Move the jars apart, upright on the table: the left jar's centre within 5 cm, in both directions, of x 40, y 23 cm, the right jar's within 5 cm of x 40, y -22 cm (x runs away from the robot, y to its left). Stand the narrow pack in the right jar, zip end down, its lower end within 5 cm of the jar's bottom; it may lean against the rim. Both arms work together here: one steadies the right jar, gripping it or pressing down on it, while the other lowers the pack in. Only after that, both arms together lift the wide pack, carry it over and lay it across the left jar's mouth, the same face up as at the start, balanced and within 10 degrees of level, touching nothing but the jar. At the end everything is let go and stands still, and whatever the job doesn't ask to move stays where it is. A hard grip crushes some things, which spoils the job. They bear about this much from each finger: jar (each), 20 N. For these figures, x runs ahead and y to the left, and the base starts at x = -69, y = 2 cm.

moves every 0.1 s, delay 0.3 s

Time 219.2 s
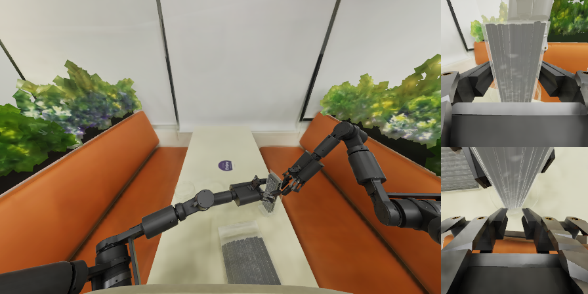C532 R576637372456590499493498600024e618589311 L566629372593511535535500406063e430613298 E500532

hold
hold
hold
hold
hold
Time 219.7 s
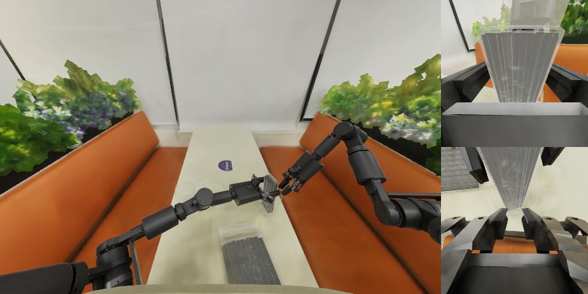C532 R576637372456590499493498600024e618589311 L566628373593510535535500406076e431613298 E500532

hold
hold
hold
hold
L494500497
L489499495
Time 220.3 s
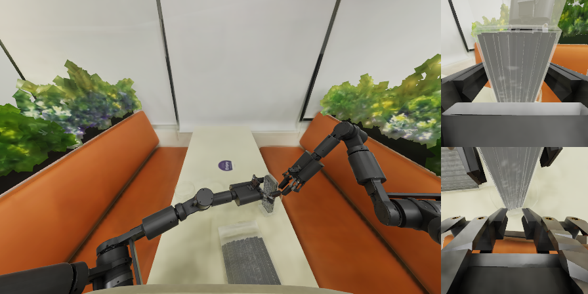C532 R576637372456590499493498600024e618589311 L566628373593510535535500406076e428614298 E500532

R503494500 L475500491
R506488500 L463498487501500502500
R510484490500500500540 L459505476501501510500e478544461
R513483480500500500540 L457511467499501515500e485541458
R514493461499500500540 L459519461496501520500
R514503447499500500523 L464521454494503525500
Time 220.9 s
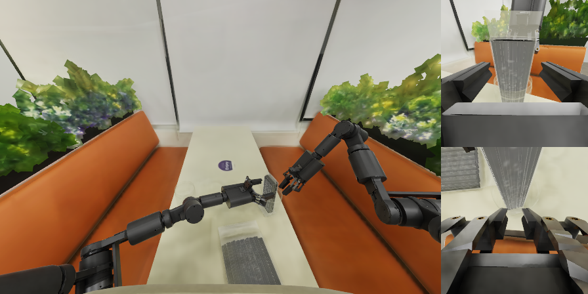C532 R577634370456590498493499600034e619591309 L554627364593514532533500406076e417620296 E500532

R506512439500499500511 L464519452494503526500
R497515438500498501500 L464519452494503526500
R485520441499497501500 L464520452494503526500
R475523446499496501500e504535469 L465518451494504526500e518486514
R468525450500496502500e503531469 L465518451494504526500e527486511
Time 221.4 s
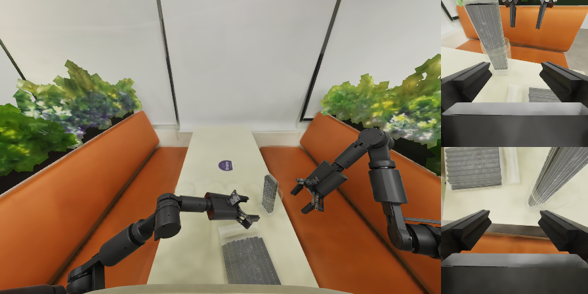C532 R581636344455590497492499600075e626606298 L533637340579556524528502404076e414626290 E500532

R466526451500495502500 L465517450493503525500
R466525453499495502500 L465516451493503525500
R467525456499496502500 L466516452494504525500
R476527468e503518472 L471518459495504522500
R484529479500498501500e510512474 L476520465495503518500
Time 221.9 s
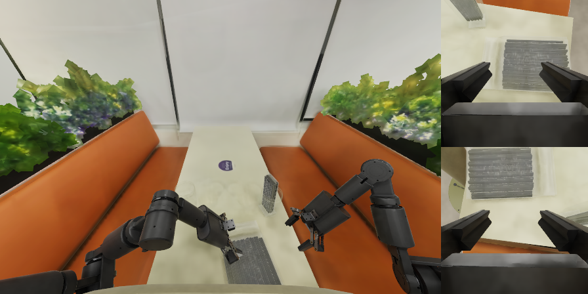C532 R565648318453588494485500599075e626623283 L514646315546588511522501402076e425620294 E500532

R494524490 L486526477496501511500
R499518497 L494531487498500505500
R501508500 L497525494
L499516497
L500508500
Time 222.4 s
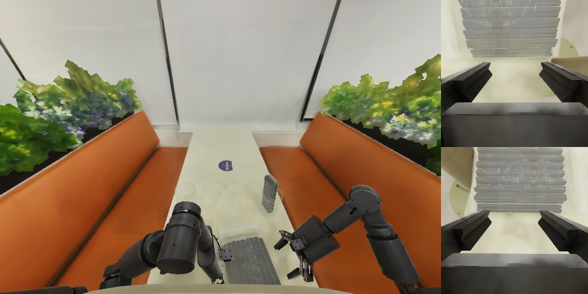C532 R556663309451587493482498598075e625632270 L504661299521598502516499401076e438623285 E500532

Re505496502 L500502499
Re505496502
hold
hold
hold
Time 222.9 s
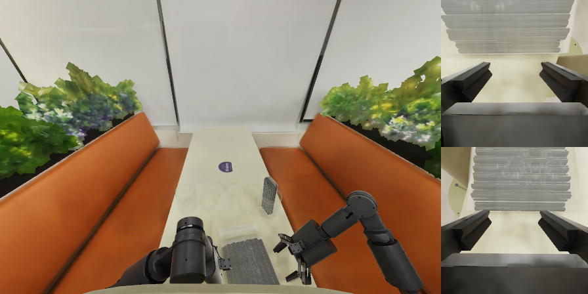C532 R557665308452587492482499598075e627632267 L503667299520598502517499402076e438628277 E500532

R500504499 L500503500
R501509499499501499500 L500507500
R500516500 L501515500
R499523500 L502522501
R496518499 L504518501
R493510498e503499498 L506510501
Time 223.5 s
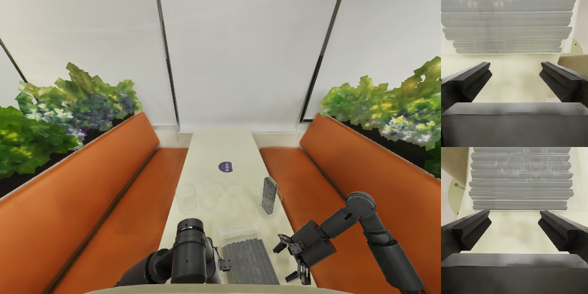C532 R557668308452588492483499598075e627632266 L504670299520598503517499401076e437629275 E500532

R491503498e503498502 L509503501
R491500498 L510500502
R494499499 L506499501
R498499500 L503498501
R499491500 L502491500
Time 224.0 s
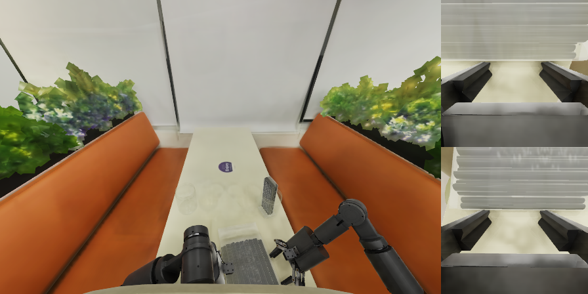C532 R555674308453588492483500599076e627633264 L506676299519598502517499402076e436630274 E500532

R498484500 L502484500
R498476500e506483510 L502476501
R499471500e508473508 L502471501
R500476500 L503475500
R499484500 L503483500
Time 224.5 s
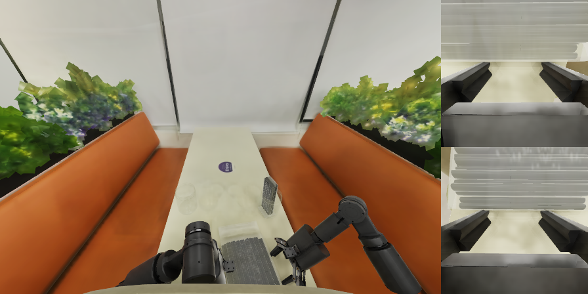C532 R555671307454588491484501599076e627632266 L506672299519598502516499401077e437628276 E500532

R499491500 L502491499
R499496500 L502495500
L502498500
L502499500
R498499500 L502499500
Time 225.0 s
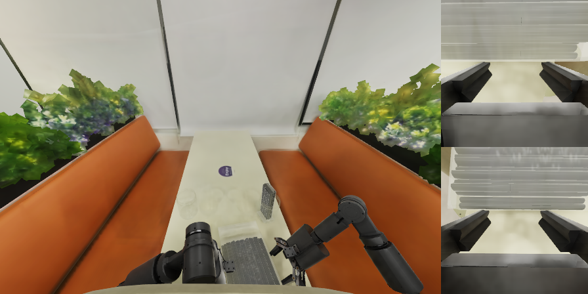C532 R555672308454588492483500599076e629631267 L506674299519598502517499401077e437629276 E500532

L502499500
L503499500
L503498500
L502498500
L502499500
L502499500
L503498500
L503498500
R497496502 L500496503
R494493504 L497493506
R489487509500502500500 L492487513500502499500
R484482514500503500500 L487482519500503499500
R477475521500503501500 L481474527500503499500
R473469525500504501500e479485535 L476469532500504499500e486481533
R470466528500505500500e476480538 L474466535500504499500e481477539
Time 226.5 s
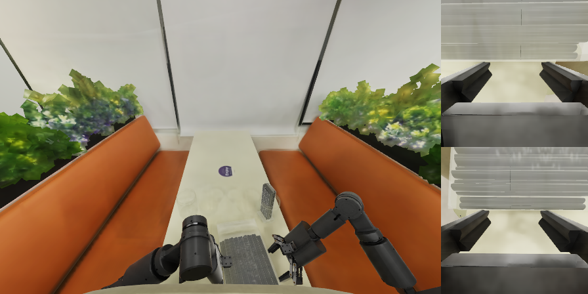C532 R551668311454588493486501599076e624630272 L502669304519598502514499401077e435626280 E500532

R469465529501504500500 L472465537501504500500
R466466530501504501500 L470467539501505500500
R464469531500505501500 L469470540500505499500e469470536
R462474532501505500500 L466475542500505499500e461468536
R460478532501506500500 L464478543500506499500
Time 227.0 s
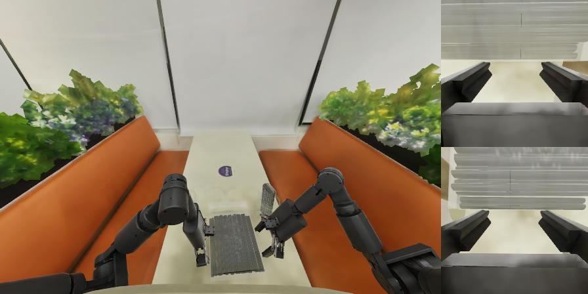C532 R536652326453588497494501600076e611621289 L487653323518598501506499400077e427616296 E500532

R459484532500506501500 L463484543500505499500
R458488533501506501500 L462488544500505499500
R456493533501506501500 L461494544500505499500e464472517
R456497533500506500500 L461497544500506499500e466473514
R455500533501506500500 L460501544500505500500
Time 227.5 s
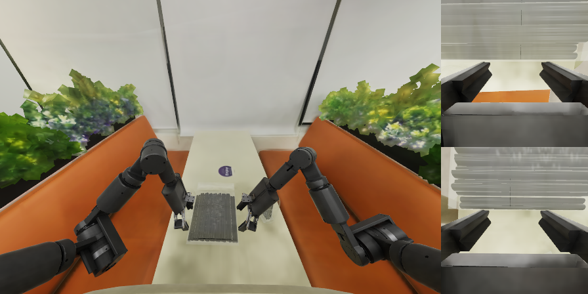C532 R514643345453588502506501600076e591609301 L465644348519598498494499400077e409601310 E500532

R455501532501507501500 L461502543501506500500
R457502530501506501500 L463502541501506499500
R459501529501506501500 L465502539500505499500
R467502524500505500500 L472503531500504499500
R473502519500504500500e482467505 L479502525500503500500
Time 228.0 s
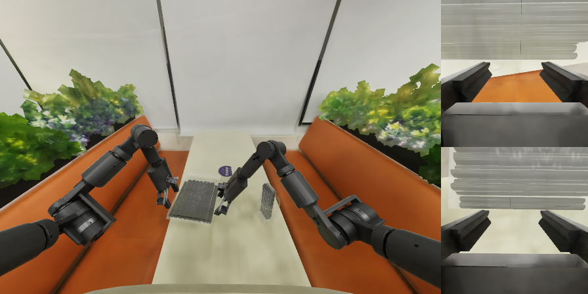C532 R495645360454589507517501599076e576597304 L446645368519598496483499401077e399589316 E500532

R483507513e492479503 L488508516
R491511508 L495511509
R496511504 L499512503
R498509501 L501511501
R499505501 L502506500
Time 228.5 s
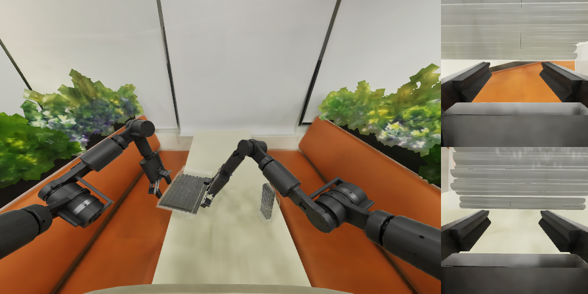C532 R484649368455589510522501597076e567585306 L435649379518598495478499403077e398579319 E500532

L502501499e503505499
L502499499
L502500499
L502500500
L503499500
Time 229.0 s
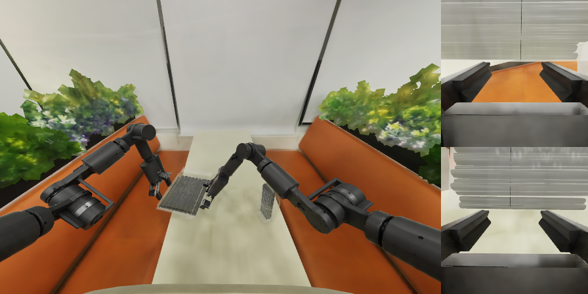C532 R483651369455588510522500598077e566585306 L435652380518598495478499403077e398581318 E500532

L503499500
L502499499
L502499499
L502500500
L503500500
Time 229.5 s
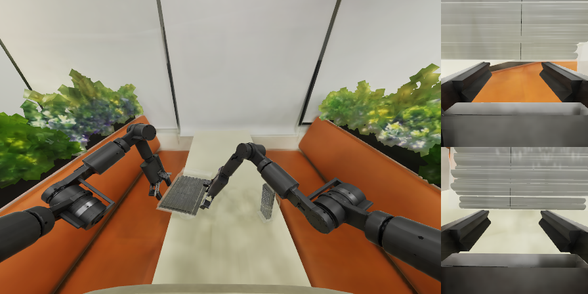C532 R483651369455589510522500598077e566585306 L435652380518598495478499402077e399581318 E500532

L503499500
L502499499
R504499500 L498499500
R509499499 L493499502
R514498497 L487498502
